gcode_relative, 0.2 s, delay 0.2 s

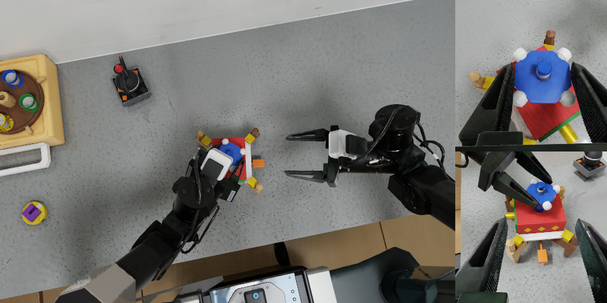R 306 -120 228, 26 91 -31, 96 -28 0, 59. L 340 -2 165, 66 -58 -48, -66 -75 0, 50. Camera 199 27 902, 20 -4 -98, -20 -98 0

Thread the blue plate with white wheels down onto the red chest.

T1 G91 G1 X0.0 Y0.0 Z0.0 A0.0 B0.0 C0.0 S59.8
T2 G91 G1 X0.6 Y-0.5 Z-5.5 A0.0 B0.0 C0.0 S7.8
